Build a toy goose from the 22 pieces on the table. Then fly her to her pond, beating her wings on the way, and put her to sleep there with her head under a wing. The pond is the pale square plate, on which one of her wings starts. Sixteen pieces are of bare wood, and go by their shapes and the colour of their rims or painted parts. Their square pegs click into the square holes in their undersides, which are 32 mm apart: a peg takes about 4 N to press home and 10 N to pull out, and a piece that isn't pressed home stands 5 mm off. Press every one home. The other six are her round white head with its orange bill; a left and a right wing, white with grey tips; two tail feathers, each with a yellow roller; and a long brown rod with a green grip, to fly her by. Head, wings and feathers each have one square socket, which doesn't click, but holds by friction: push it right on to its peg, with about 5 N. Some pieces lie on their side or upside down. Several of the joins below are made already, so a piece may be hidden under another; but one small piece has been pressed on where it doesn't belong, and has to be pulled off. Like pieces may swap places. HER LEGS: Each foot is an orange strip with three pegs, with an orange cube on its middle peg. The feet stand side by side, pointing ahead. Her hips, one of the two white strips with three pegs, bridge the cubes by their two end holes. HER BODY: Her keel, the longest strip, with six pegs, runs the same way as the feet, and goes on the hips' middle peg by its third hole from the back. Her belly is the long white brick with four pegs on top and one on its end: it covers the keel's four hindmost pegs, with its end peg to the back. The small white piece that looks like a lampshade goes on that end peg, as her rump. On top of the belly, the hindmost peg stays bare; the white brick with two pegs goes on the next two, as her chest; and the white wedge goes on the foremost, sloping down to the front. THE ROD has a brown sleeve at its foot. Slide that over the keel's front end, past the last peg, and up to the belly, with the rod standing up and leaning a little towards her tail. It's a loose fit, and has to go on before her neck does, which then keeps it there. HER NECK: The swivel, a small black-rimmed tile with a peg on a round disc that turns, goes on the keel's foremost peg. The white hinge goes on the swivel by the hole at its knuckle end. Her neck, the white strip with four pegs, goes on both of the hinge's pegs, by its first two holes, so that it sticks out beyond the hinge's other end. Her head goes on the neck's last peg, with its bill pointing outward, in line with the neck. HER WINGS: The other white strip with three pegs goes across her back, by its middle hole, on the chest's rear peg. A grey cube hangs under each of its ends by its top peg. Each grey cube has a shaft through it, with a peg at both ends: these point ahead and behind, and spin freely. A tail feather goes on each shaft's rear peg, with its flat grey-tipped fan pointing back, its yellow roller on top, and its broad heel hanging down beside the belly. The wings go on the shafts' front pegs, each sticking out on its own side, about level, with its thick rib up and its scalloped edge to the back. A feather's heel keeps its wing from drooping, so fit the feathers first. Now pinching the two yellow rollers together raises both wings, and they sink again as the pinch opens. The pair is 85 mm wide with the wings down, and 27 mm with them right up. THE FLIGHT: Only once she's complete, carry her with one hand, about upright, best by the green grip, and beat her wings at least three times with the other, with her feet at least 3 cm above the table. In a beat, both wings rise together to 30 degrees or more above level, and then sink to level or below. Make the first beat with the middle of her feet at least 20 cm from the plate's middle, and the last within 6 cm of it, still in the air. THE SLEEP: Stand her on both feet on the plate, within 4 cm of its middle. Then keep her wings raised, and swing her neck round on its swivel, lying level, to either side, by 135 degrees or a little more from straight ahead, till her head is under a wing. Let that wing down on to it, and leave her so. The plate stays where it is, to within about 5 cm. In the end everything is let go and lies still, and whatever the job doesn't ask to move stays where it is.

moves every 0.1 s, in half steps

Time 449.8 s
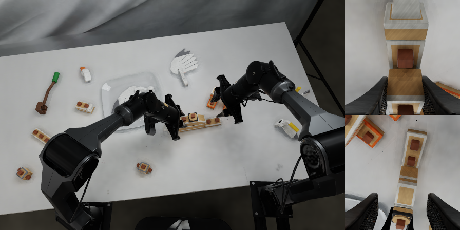C566 R528679333460592497528509404051 L500693322550586508484500599031

L474568465484508514490
L472570465484508516490
L472568463484508516490
L470572461482508518490
L468576460482508518490
L468574460482508518490
L468574460482508518490
L468574460482508518490
L468574460482508518490
L468574460482508518490
L468574460482508518490
L468574460482508518490
L468574460482508518490
R484496496496504500500 L477548473487506513490
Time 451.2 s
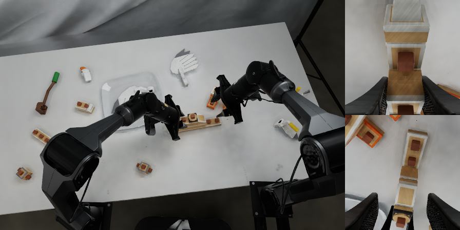C566 R528679333460592498528509404051 L500694322550586508484500599031

R467492492492506499500 L485522486493502507490
R457490489490508497500 L492502495496500504490
R461494488490508497500 L494496497498500502490
R463498486488508495500 L494498495
